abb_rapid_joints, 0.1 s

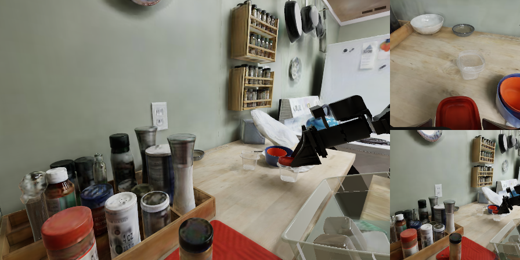R joints 11 72 19 27 -8 -4, 322 86 71, 85 31 -43, 35 -94 0, 74. Camera 130 688 289, 74 -64 -20, -66 -75 -1
MoveAbsJ [11.3,72.2,18.9,27.5,-8.2,-3.9], vmax, fine, tool0;
g_MoveTo 74.0;

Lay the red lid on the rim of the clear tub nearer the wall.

MoveAbsJ [11.3,72.3,19.0,26.8,-8.3,-4.1], vmax, fine, tool0;
